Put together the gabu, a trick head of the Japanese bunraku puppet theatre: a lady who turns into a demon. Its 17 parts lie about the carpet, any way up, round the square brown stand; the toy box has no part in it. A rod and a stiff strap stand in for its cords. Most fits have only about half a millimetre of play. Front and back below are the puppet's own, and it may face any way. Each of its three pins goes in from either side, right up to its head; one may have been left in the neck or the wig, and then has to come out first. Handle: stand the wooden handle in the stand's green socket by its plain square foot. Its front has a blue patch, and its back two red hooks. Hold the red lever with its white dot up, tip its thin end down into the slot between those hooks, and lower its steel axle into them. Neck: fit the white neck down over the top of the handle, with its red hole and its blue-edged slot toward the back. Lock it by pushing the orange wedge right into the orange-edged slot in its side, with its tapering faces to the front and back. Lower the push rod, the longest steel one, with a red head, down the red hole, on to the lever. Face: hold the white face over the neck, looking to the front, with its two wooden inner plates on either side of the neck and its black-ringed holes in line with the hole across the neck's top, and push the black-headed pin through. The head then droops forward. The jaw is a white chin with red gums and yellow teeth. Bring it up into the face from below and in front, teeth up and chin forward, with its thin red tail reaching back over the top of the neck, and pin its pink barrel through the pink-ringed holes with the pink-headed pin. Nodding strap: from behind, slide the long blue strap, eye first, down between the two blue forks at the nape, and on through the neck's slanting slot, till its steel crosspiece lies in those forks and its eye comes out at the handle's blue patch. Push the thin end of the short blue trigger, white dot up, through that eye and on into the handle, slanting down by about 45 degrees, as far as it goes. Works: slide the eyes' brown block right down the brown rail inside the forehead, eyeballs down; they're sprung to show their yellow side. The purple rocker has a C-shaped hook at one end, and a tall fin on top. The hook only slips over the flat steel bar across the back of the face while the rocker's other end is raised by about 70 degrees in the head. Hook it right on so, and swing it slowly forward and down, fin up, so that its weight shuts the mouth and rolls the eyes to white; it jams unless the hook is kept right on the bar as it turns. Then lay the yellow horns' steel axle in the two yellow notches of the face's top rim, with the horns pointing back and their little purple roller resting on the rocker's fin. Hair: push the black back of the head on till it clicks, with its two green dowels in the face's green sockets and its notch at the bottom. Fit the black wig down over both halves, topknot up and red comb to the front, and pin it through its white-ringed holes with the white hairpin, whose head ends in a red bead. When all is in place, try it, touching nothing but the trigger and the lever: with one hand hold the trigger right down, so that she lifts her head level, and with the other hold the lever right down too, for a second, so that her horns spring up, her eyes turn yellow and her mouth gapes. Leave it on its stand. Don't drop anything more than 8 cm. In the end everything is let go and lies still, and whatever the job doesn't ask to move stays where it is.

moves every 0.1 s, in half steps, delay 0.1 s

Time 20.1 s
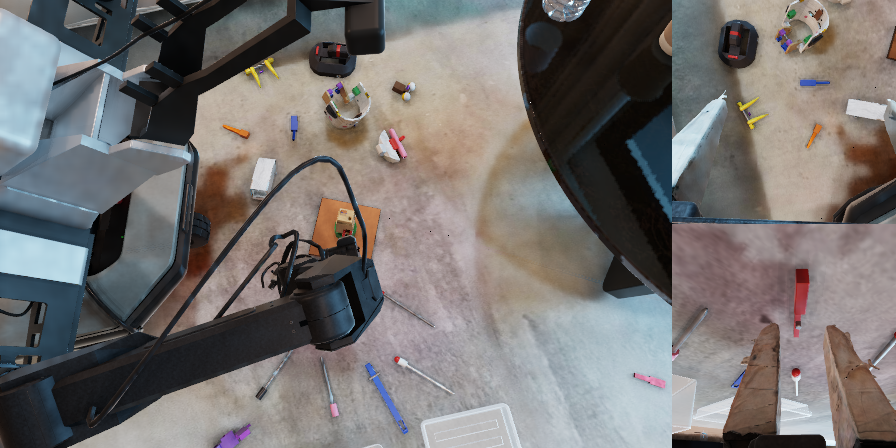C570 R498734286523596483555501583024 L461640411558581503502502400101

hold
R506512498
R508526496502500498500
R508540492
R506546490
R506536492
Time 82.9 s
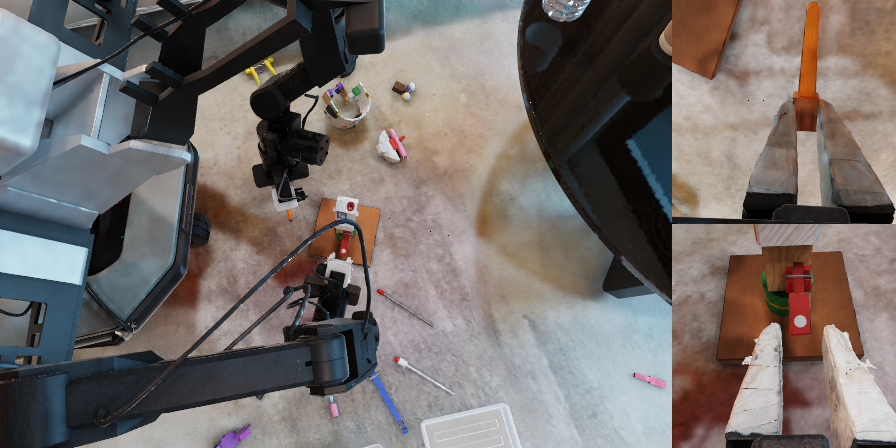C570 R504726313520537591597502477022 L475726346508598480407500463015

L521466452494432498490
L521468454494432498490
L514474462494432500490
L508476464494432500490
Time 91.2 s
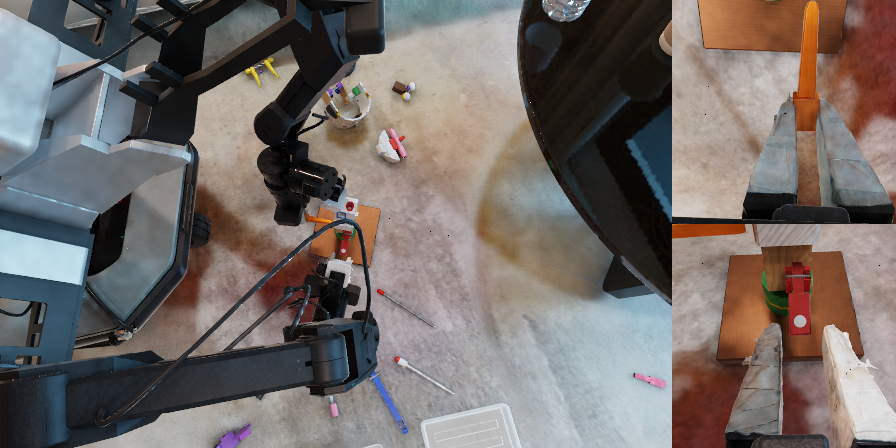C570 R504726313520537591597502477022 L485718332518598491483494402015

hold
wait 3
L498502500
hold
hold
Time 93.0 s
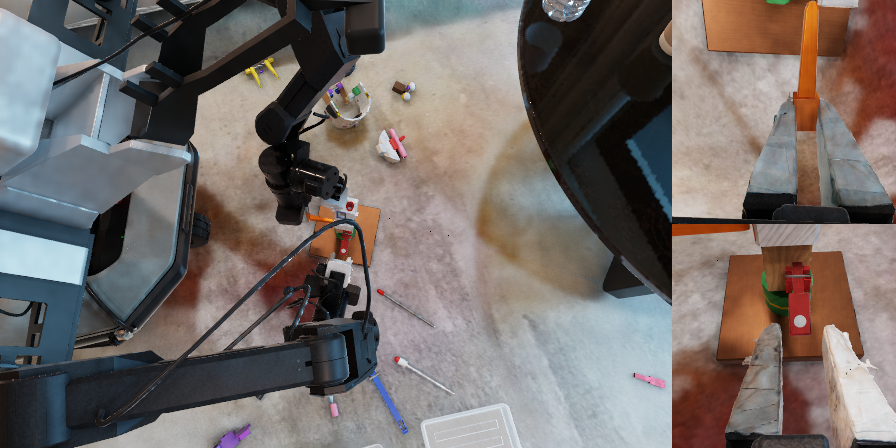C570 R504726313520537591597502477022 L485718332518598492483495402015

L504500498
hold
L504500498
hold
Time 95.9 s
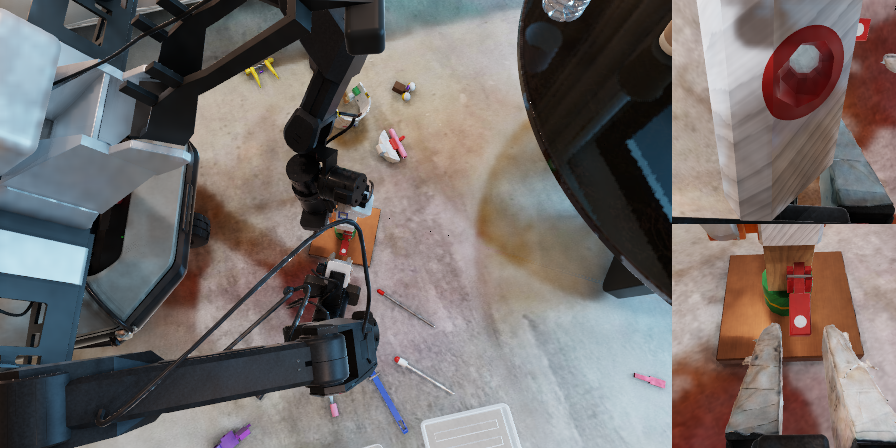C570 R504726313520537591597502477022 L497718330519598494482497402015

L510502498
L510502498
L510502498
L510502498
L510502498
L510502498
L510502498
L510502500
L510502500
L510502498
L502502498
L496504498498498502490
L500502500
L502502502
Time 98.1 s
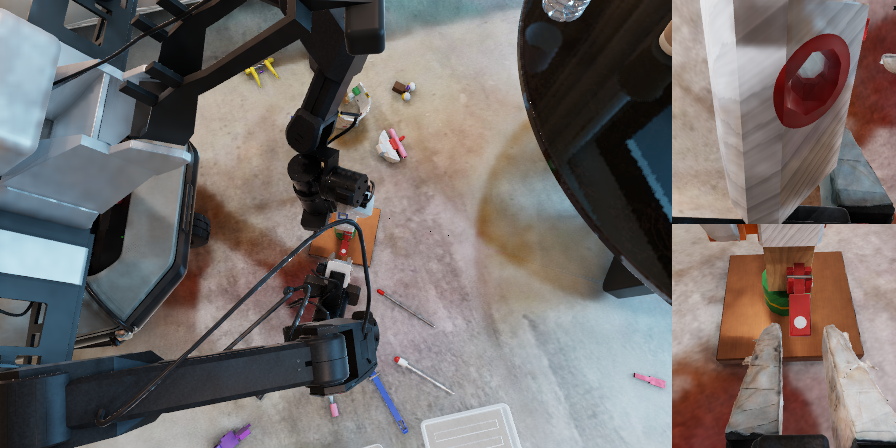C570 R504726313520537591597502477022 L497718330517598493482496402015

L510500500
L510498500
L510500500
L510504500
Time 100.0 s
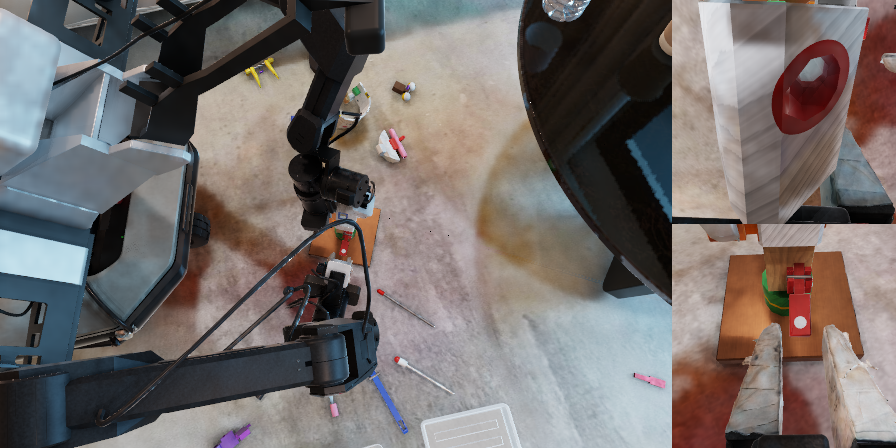C570 R504726313520537591597502477022 L497718330517598493482496402015

L500502502
L502500502
L502498500
L500498498
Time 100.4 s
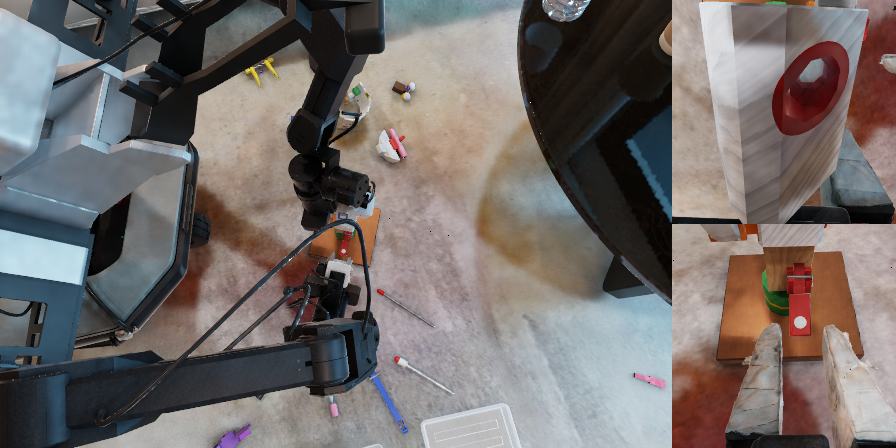C570 R504726313520537591597502477022 L497718330517598493482496402015

L502500498
L502504498502502500490
L504502498
L508502500
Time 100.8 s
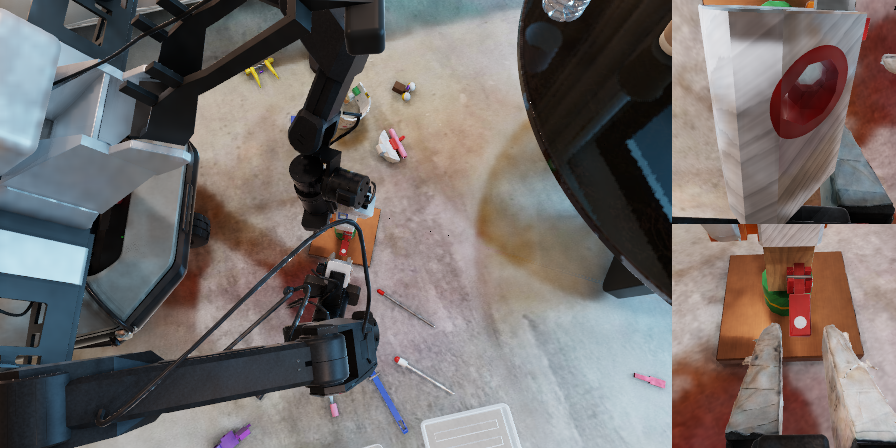C570 R504726313520537591597502477022 L497718330516599494482497402015

L508500502
L508500502
L508500498
L508498496
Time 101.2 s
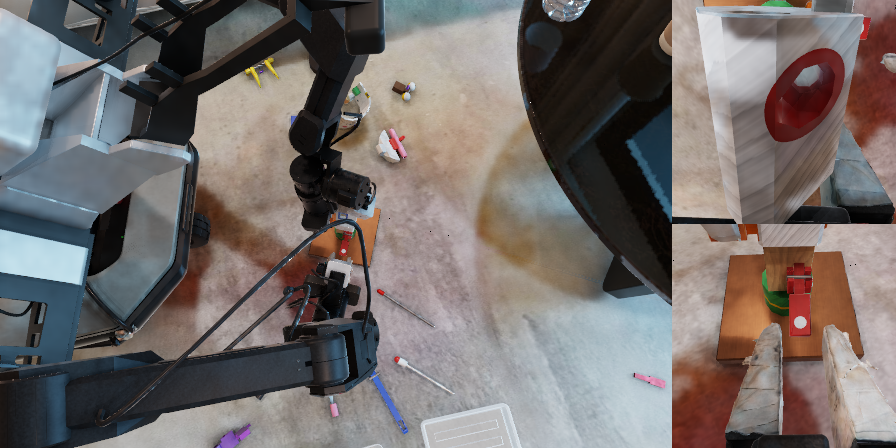C570 R504726313520537591597502477022 L497718330516599495481498402015

L508500498
L510502498
L510502498
L510502498
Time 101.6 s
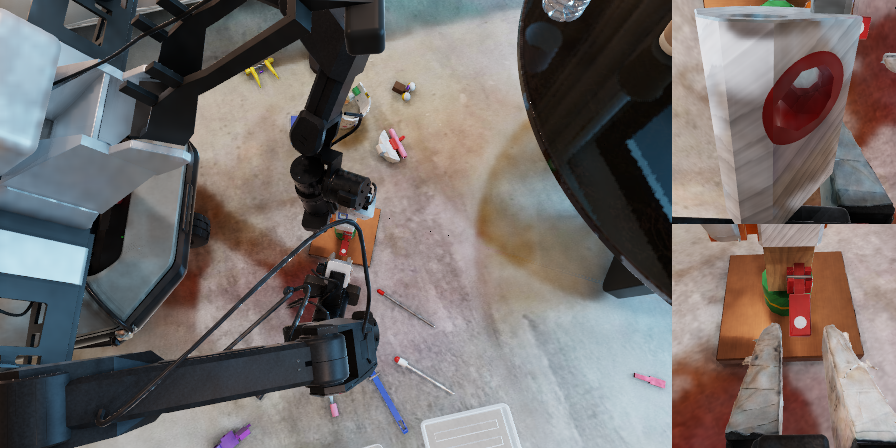C570 R504726313520537591597502477022 L497718330515599495481498402015

L510502498
L510502498
L510502498
L510502498
L510502498
L510502498
L510502498
L510502498
L510502498
L510502498
L510502498
L506502500
L500502502498496500490
L502498500
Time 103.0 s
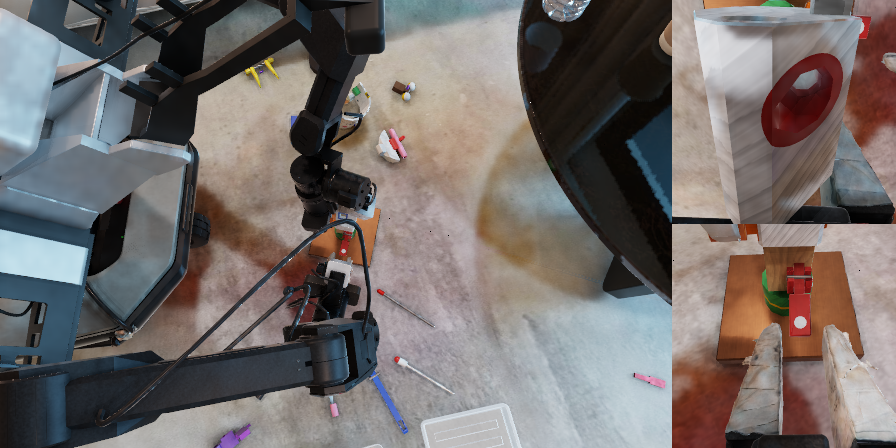C570 R504726313520537591597502477022 L497718330516599495481498402015

L502496500
L502498498
L498502496
L498504498500502500490
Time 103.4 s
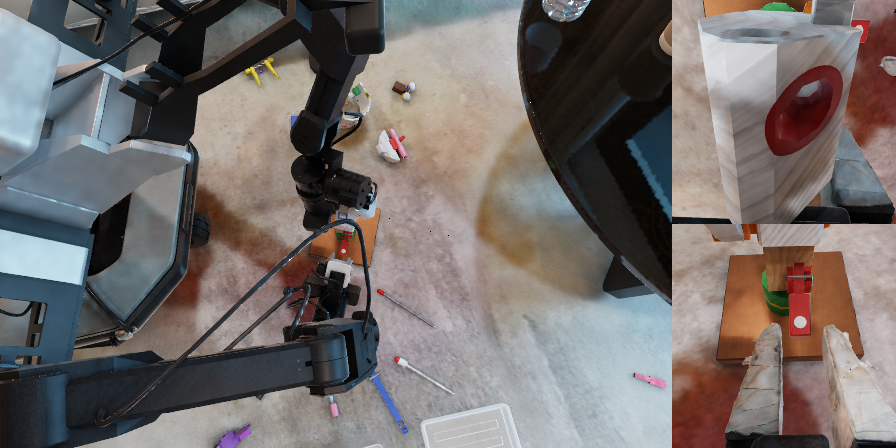C570 R504726313520537591597502477022 L498718330516599494482497402015

L498504500
L500502502
L502500504
L504498502
L504498500
L502500498
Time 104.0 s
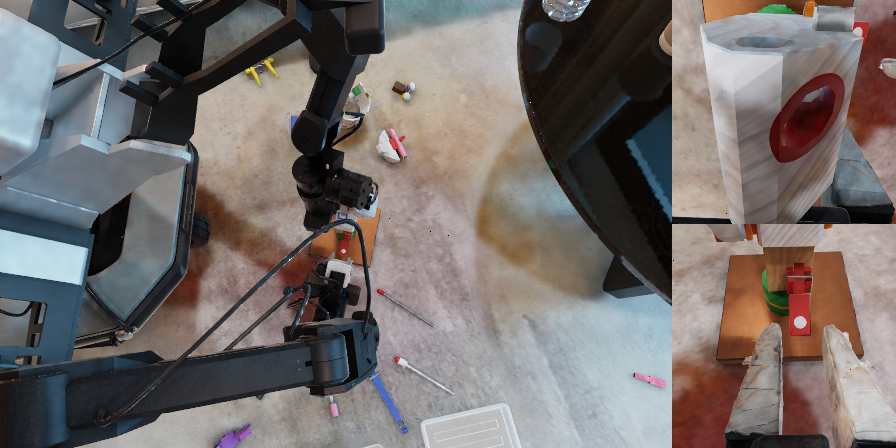C570 R504726313520537591597502477022 L498718330515599494482497402015

L502502496
L506500498
L508500500
L508500500
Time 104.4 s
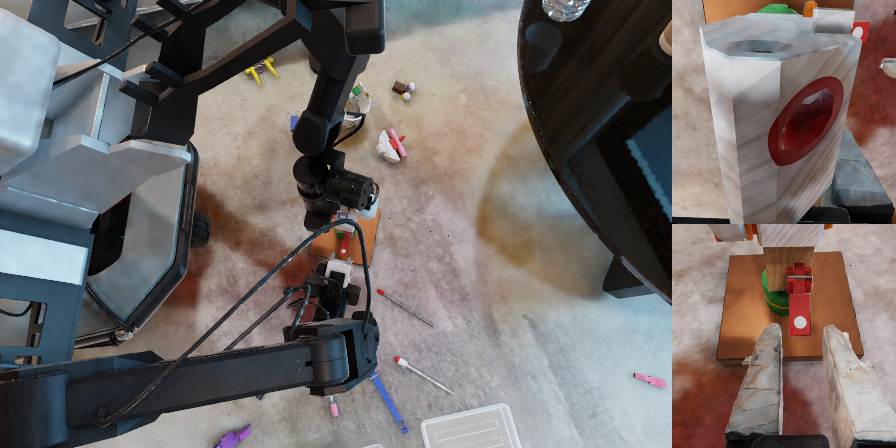C570 R504726313520537591597502477022 L498718330515599494482497402015

L508500500
L508500500
L508500500
L506500500
L506500500
L506500500
L506500500
L506500500
L506500500
L506500500
L506500500
L506500500
L502500502
L500502504
L500500502
L502496500
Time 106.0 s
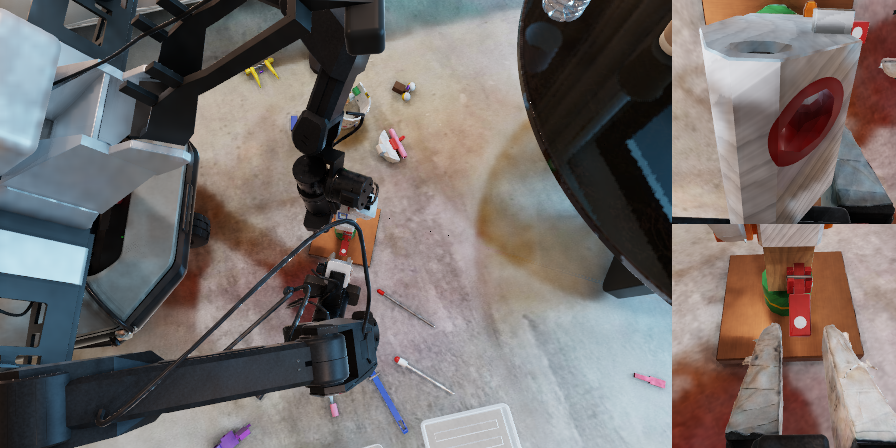C570 R504726313520537591597502477022 L498718330515599494481497402015

L502498498
L498502496500500502490
L502504498
L504504500
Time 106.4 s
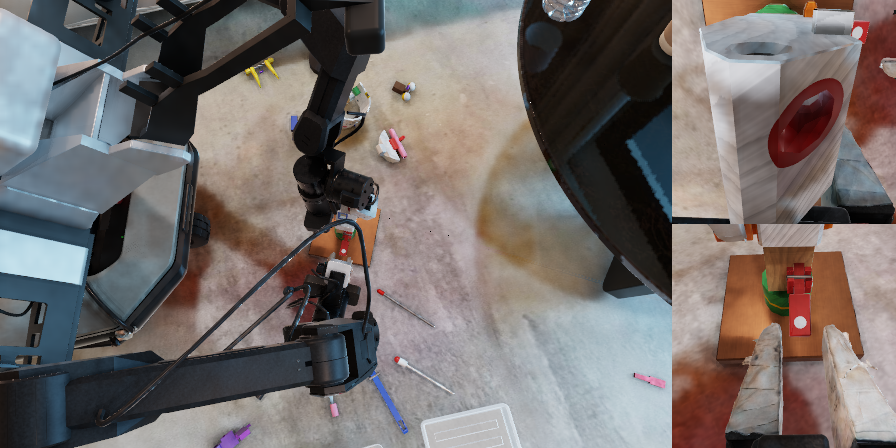C570 R504726313520537591597502477022 L498718330514599494481497402015

L506502500
L508500502
L506498500
L506496498
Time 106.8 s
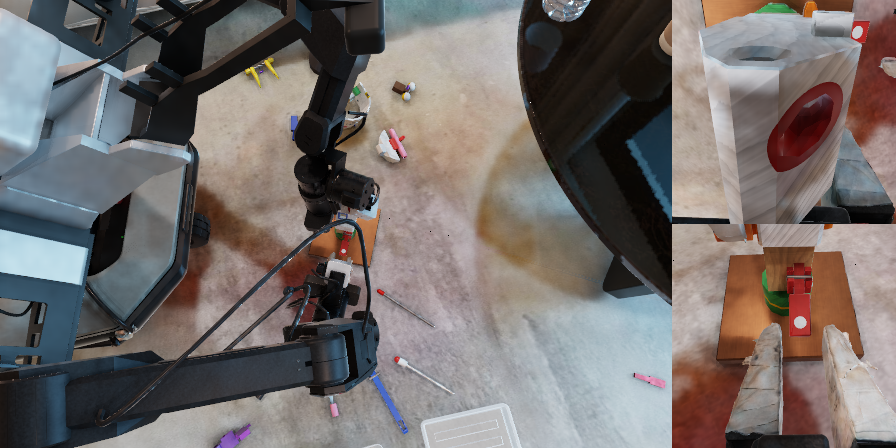C570 R504726313520537591597502477022 L498718330514599494481497402015

L506500498
L504502496
L506502498
L510500500
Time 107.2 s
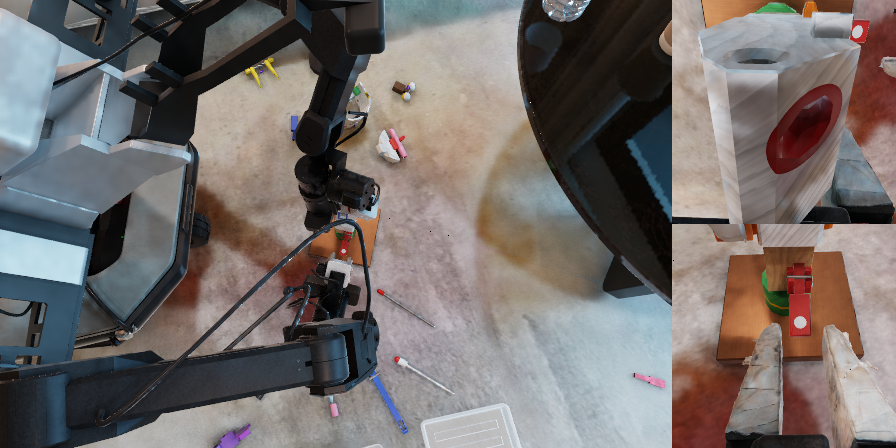C570 R504726313520537591597502477022 L498718330514599494481497402015

L510500500
L510500500
L508500500
L508500500
L510500500
L510500500
L508500500
L508500500
L508500500
L508500500
L508500500
L510500500
L510500500
L504498500500500498490
L498498500
hold
L498500496500500500490
L500502496
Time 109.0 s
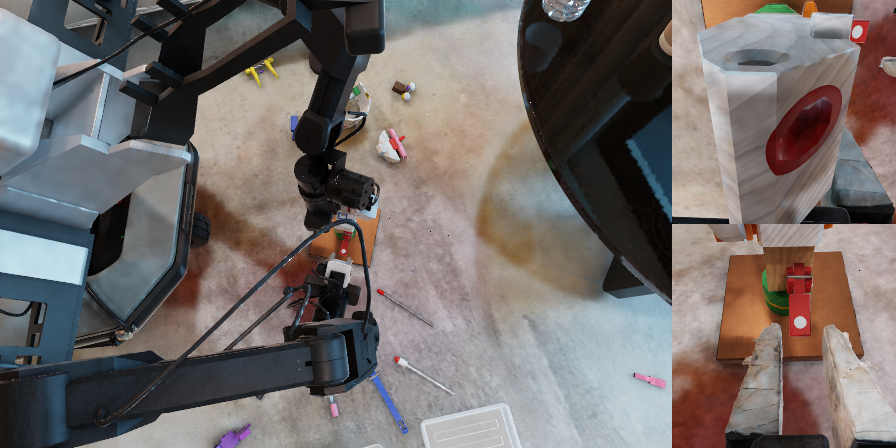C570 R504726313520537591597502477022 L498718330514599494481497402015

L500504498
L504502500
L506502500
L506500500
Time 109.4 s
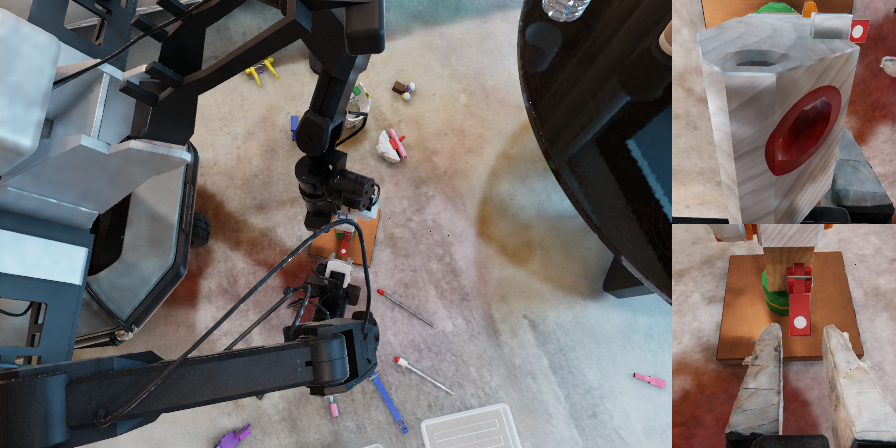C570 R504726313520537591597502477022 L498718330513599495480497402015

L504498500
L504498498
L504500496
L506502496
L506504496
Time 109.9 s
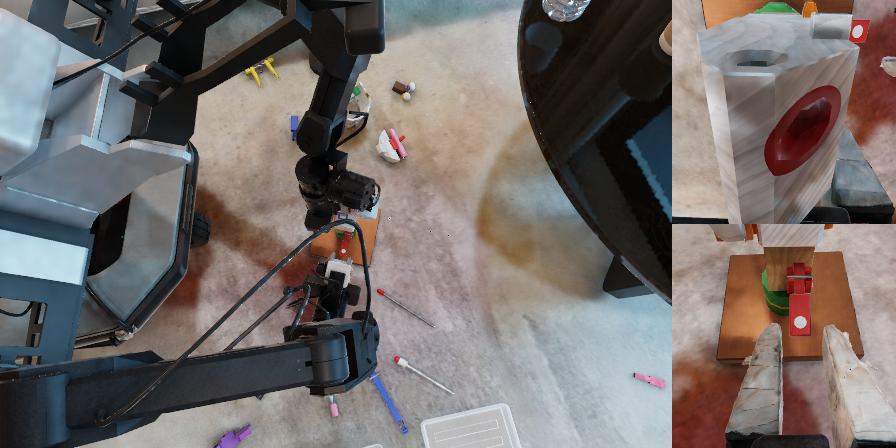C570 R504726313520537591597502477022 L498718330513599495480497402015

L506502498
L508500500
L508500498
L508500498
L508500498
L508500498
L506500498
L506500498
L508500498
L506500498
L506500498
L508500498
L508500498
L508500498
L508500498
L502498498
L498498500498500500490
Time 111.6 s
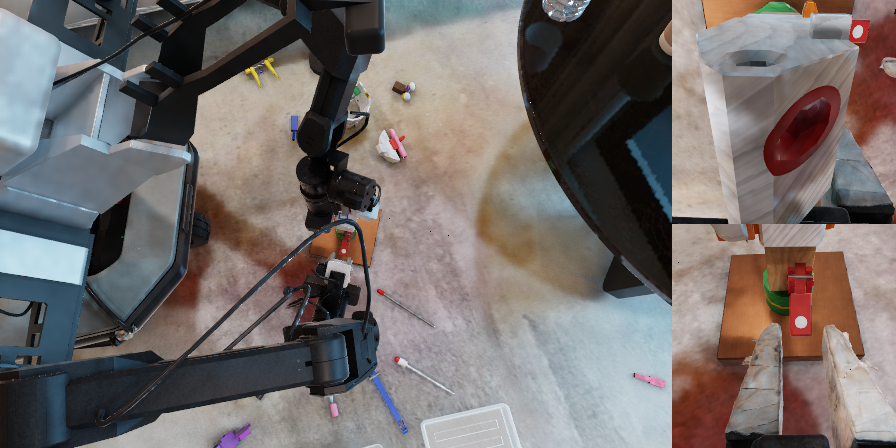C570 R504726313520537591597502477022 L498718330513599495480498402015

L498500498
L496504496
L500504498
L502504500
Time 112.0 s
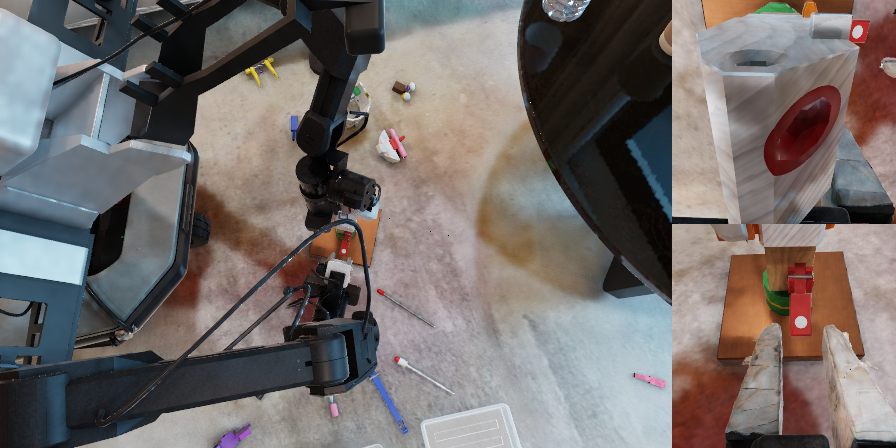C570 R504726313520537591597502477022 L498718330513599495480497402015

L502502500
L504500502
L504498500
L502498498
L502502498
L504504498
L506504498
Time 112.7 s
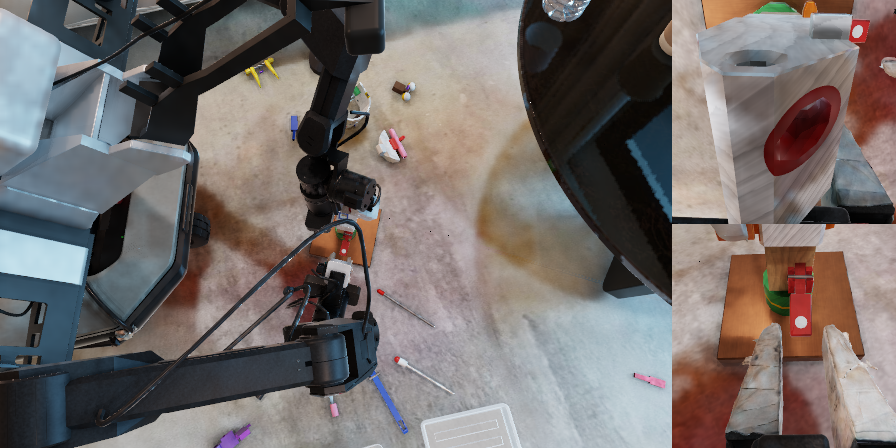C570 R504726313520537591597502477022 L498718330513599495480497402015

L506504498
L508502498
L508500498
L508500498
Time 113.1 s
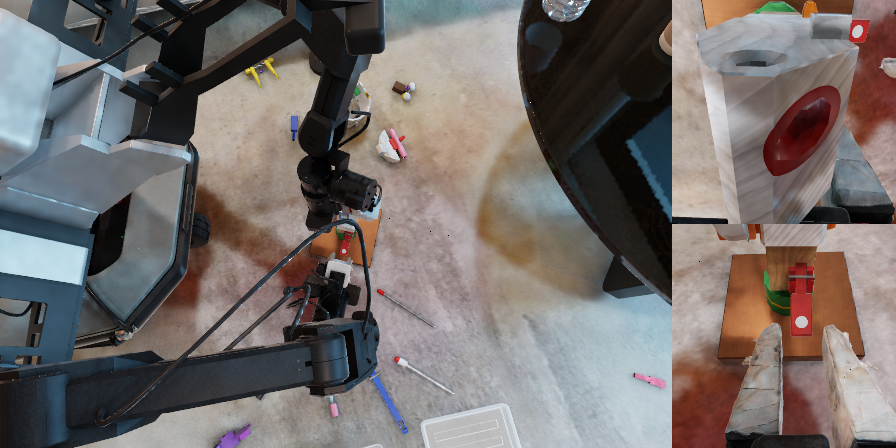C570 R504726313520537591597502477022 L498718330512599495480497402015

L508500498
L506500498
L508500498
L508500498
L508500498
L508500498
L508500498
L508500498
L508500498
L506500496
L508500498
L508500498
L504500500
L500498502500500500490
L500500502500500502514
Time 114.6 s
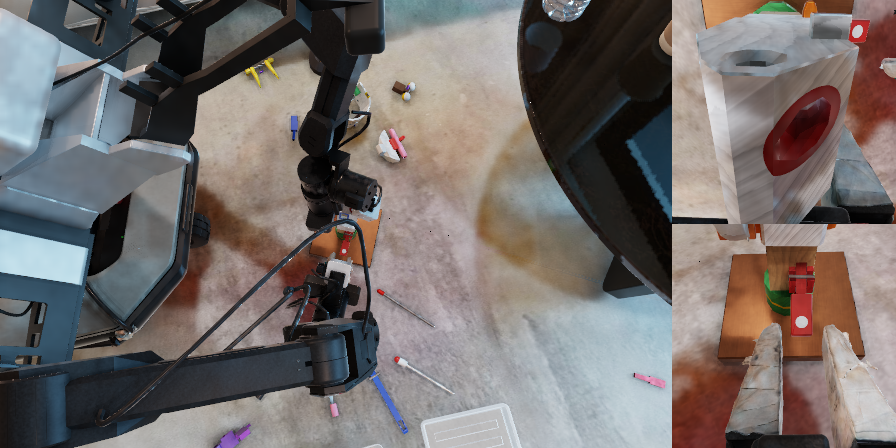C570 R504726313520537591597502477022 L498718330513599495480497402015

L498500502500500502508
hold
hold
hold
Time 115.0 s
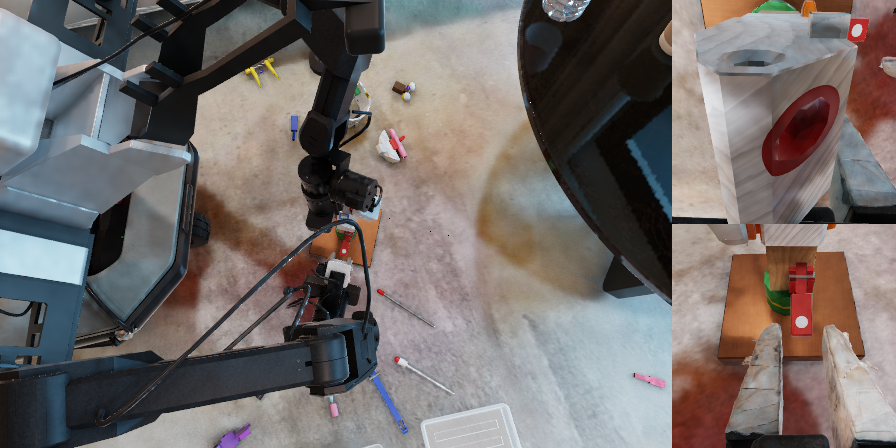C570 R504726313520537591597502477022 L498718330512599495479497402023

hold
L494492502
L488486502
L482470502
L476456500
L476454496
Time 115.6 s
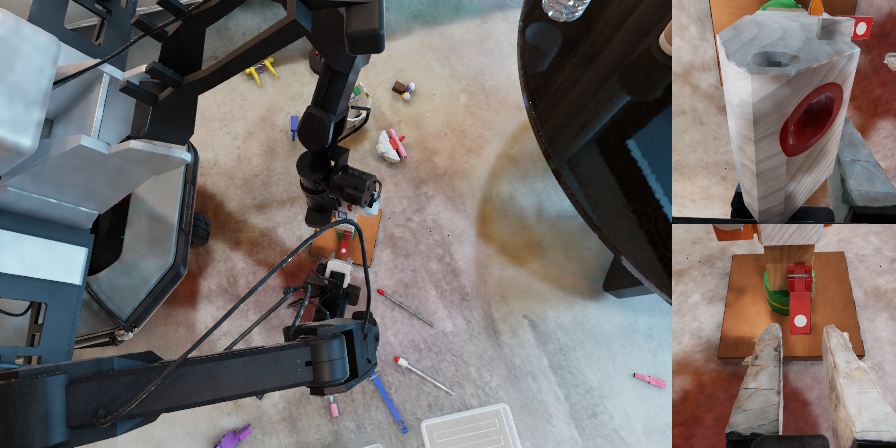C570 R504726313520537591597502477022 L497714331512599495480497402023

L478460494
L484478496
L486490496
L488494496
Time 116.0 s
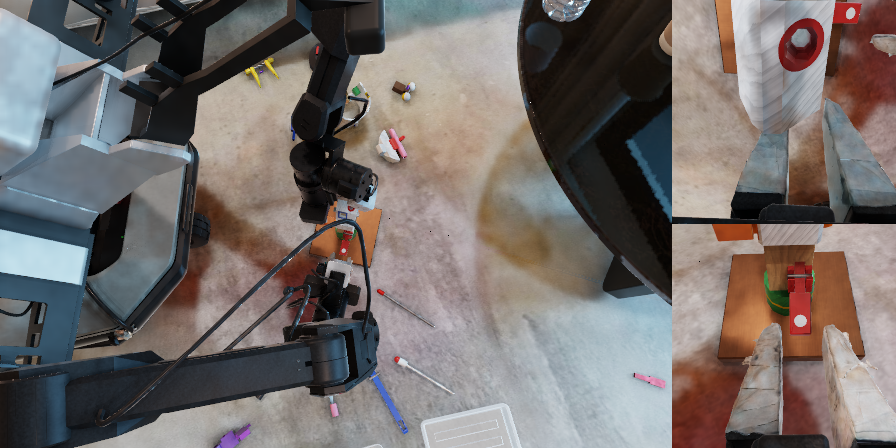C570 R504726313520537591597502477022 L496710331512599494480497402023

L488494496
L490494496
L490494496
L492496496
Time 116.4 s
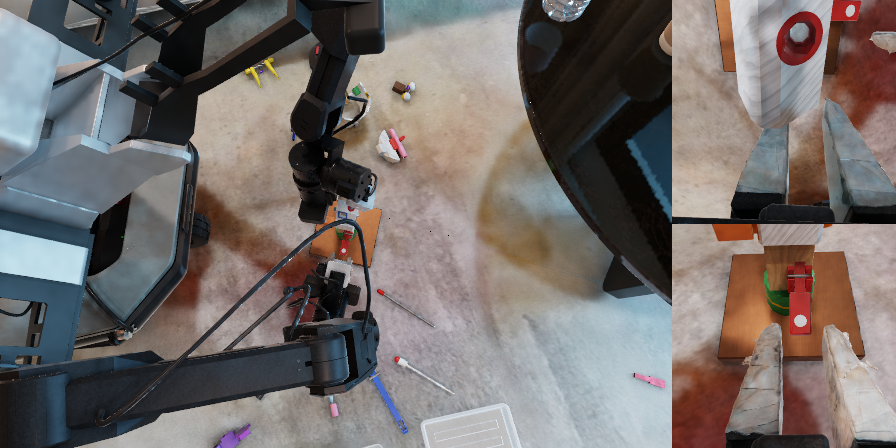C570 R504726313520537591597502477022 L495709331512599494480497402023

L494498498
hold
hold
hold
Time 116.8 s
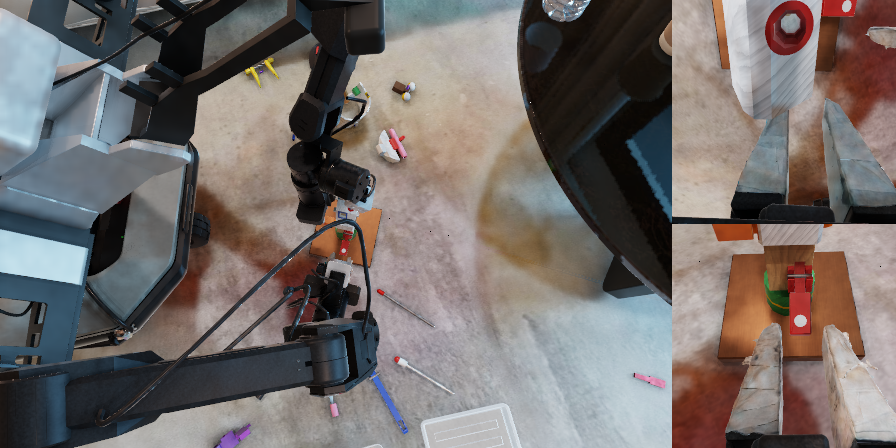C570 R504726313520537591597502477022 L494709330512599494479497402023

hold
R498490506496500498500
R496482512490502496500
R490452524476502492540 L502500516500500502540
R482428536466500490540 L504500530498502504540
R480410542466498490539 L511498566496502506533
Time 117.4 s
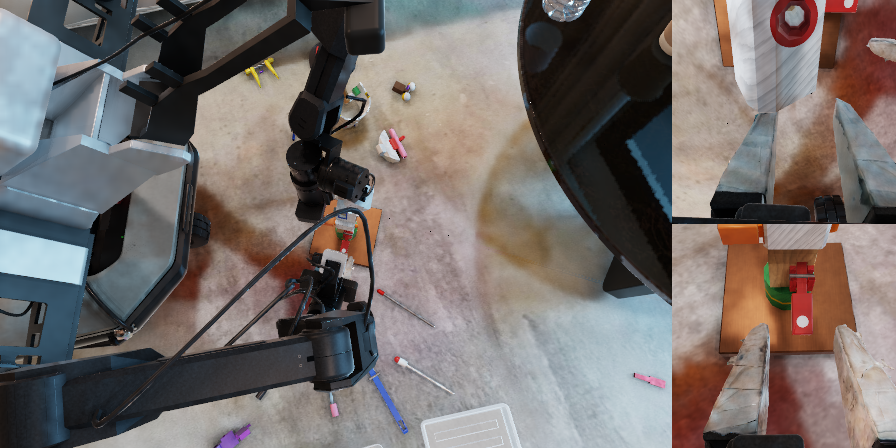C570 R503723315524549584597495475046 L494709332511599494479496402046

R480412540468498488521 L517498596494502508515
R490464544484498494508 L531480618486496506505
R503510554 L545462626480492502500
R506538542 L561442589472486498500
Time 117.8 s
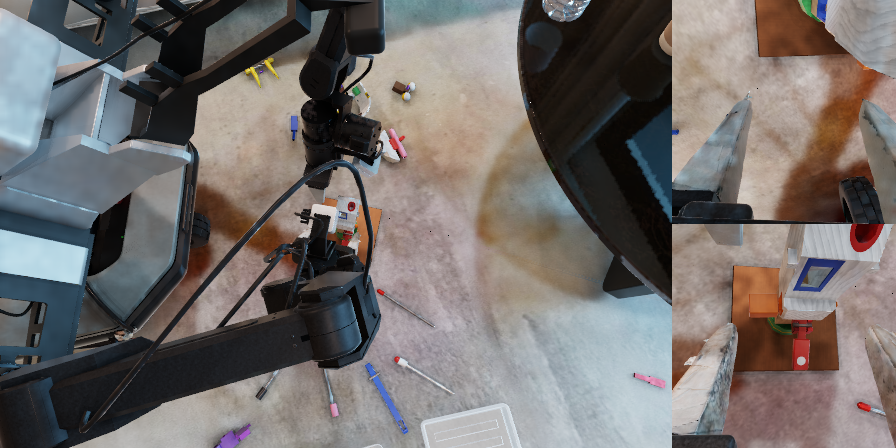C570 R503712324527561574596485477076 L498705352504598482478483404069

R504534536 L573430547466482494500
R504518528 L554436507468486494500
R504512520 L532448494476490496500
R502508514 L510466490484496500500
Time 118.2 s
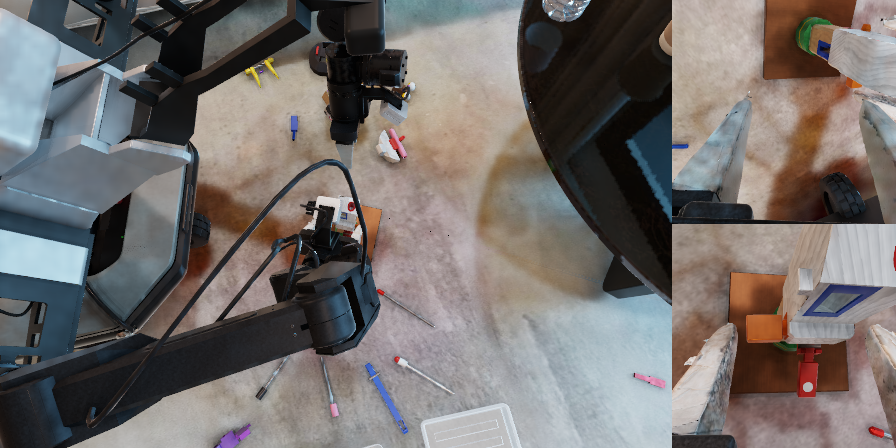C570 R504717328527561574596485478076 L509692355510592461487462408069

R500506512 L500480494490500502500
R498504508 L498488498494500502500
R498502506 L498494502
R498502504
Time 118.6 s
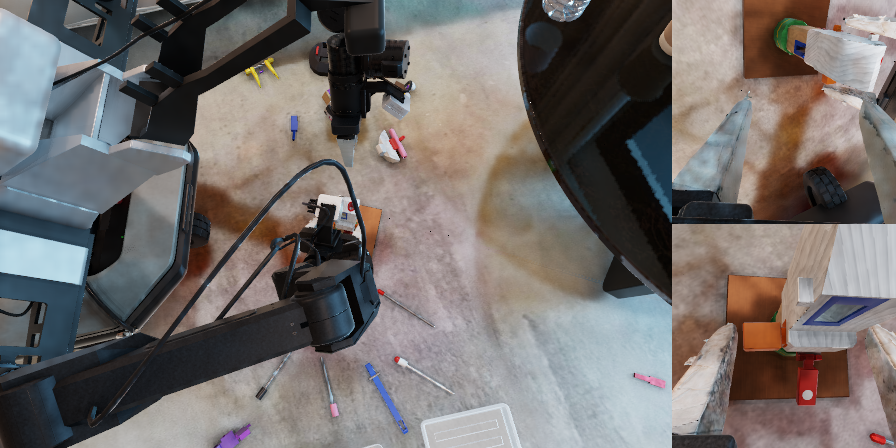C570 R504717329527561574596485478076 L508689354509590457487458410069

R498500504
R498500504
R496500504
R498500504
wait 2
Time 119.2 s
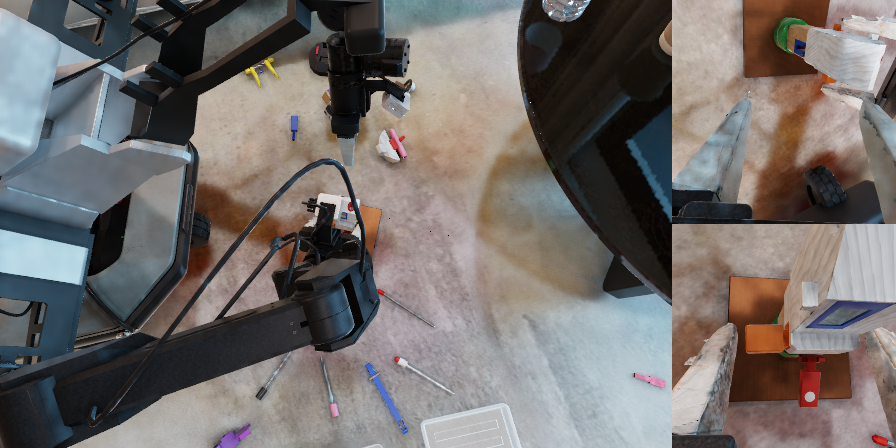C570 R504717330527561574596485478076 L508689354509590457487458410069

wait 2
R502500500498500500493
R504498500498500500493
R502498500500500500487
R502498500500500500490
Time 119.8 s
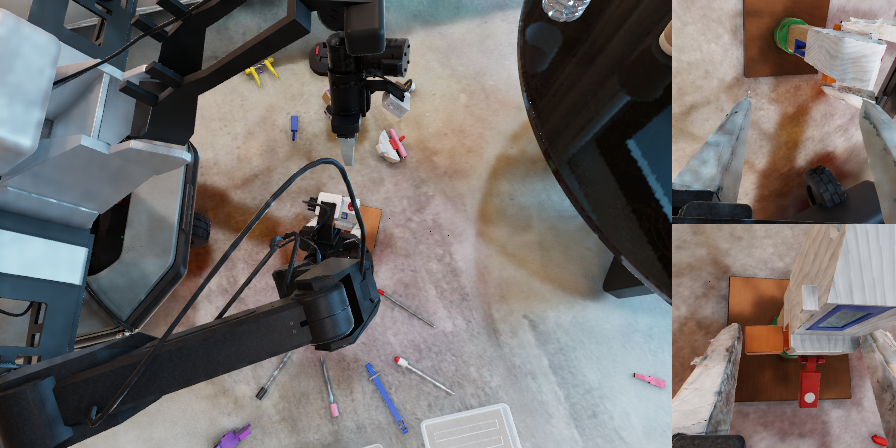C570 R504717330527562574596485478068 L508689354509590457487458410069

R502500498500500500494
R502500498500500500495
R502500498500500500495
R502500498500500500505
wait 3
R500500498500500500516
R500500500500500500516
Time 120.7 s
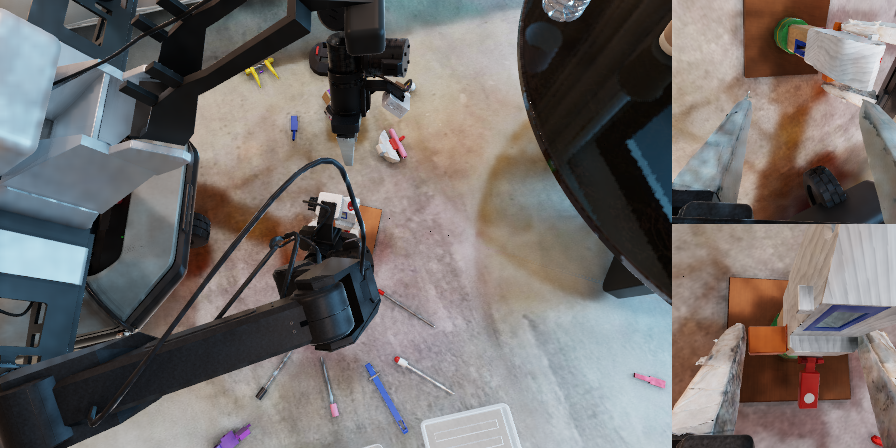C570 R504717330526562574596485478070 L508689354509590457487458410069

R500500498500500500510
hold
hold
hold
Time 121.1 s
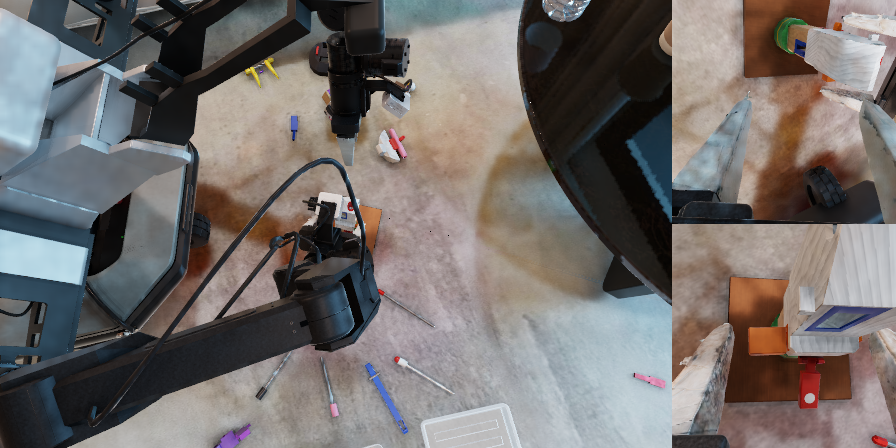C570 R504717330526562574596485478080 L508689354509590457487458410069

hold
R494486484
R488474468
R486468462
R490466464
R494478480
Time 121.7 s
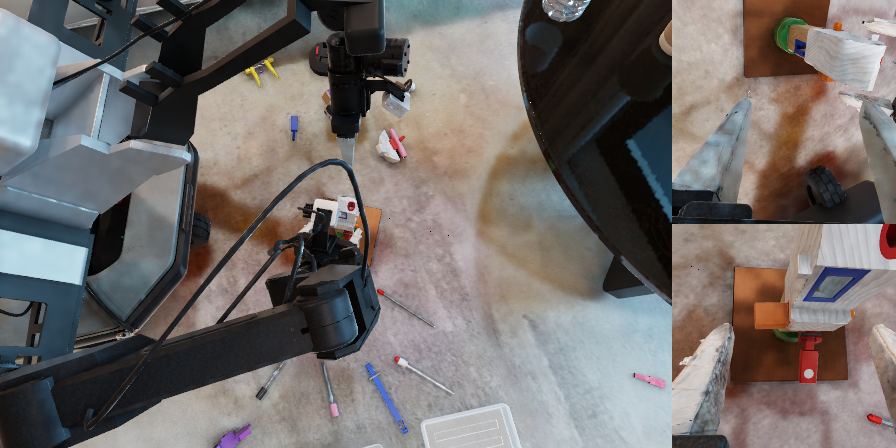C570 R501713324526562574596486477080 L508689354509590457487458410069

R498490492
hold
hold
hold
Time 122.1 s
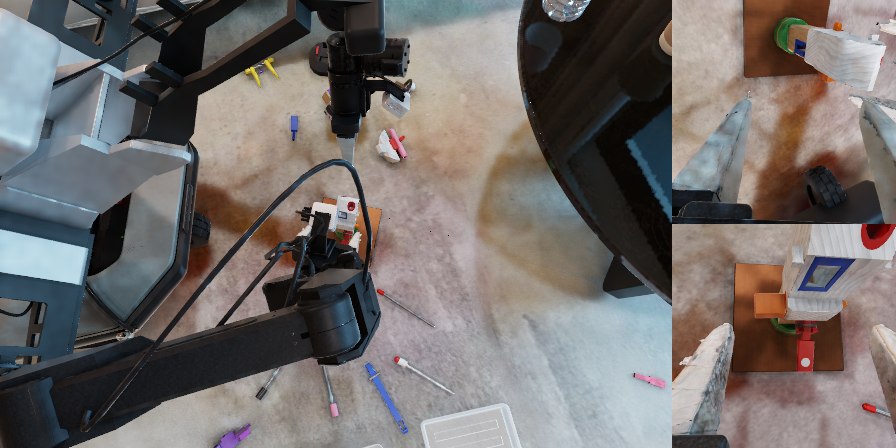C570 R501711323526562574596486477080 L508689354509590457487458410069

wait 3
R506506494498506506500
R512514490496514512500
R524524480492528524460
R534530474488538532460
R542534468486548536460
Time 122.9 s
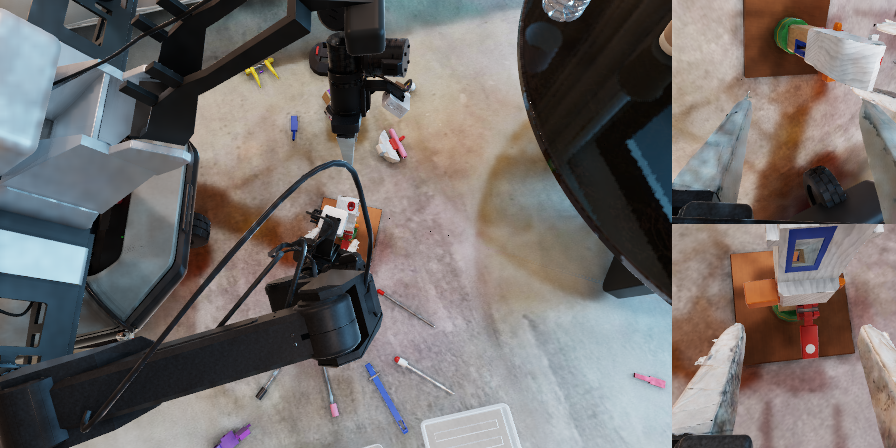C570 R503716319527570566592501461047 L508689354509590457487458410069

R546532467486554538477
R542530472486558536490
R540526474486560534500
R534520480488560532500
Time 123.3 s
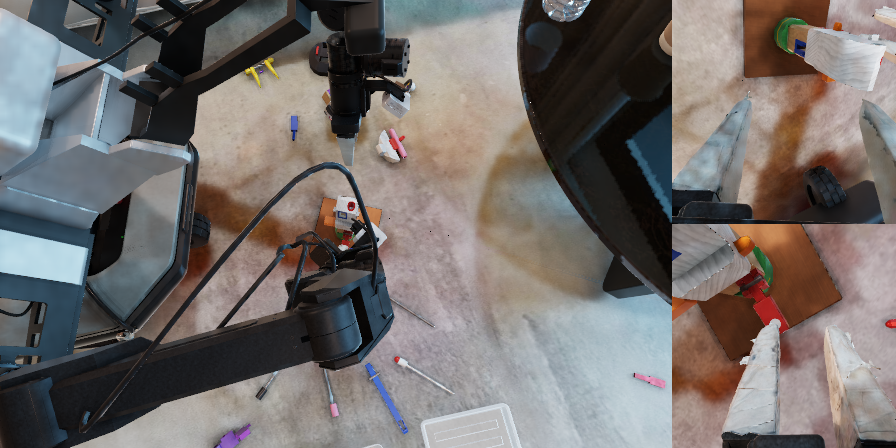C570 R511723311529584545564518425025 L508689354509590457487458410069

R532514484490560530500
R528512488488560526500
R526510486486562522500
R522504490486564518500
